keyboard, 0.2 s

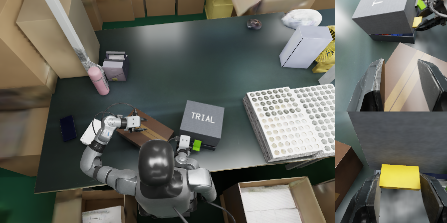R 68 1038 375, 15 59 80, 98 0 -18, 41. L -127 882 404, 82 55 19, 2 30 -95, 36. Camera 1120, -2 88 47, 100 2 0

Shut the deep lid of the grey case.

R> f3 s1 x12
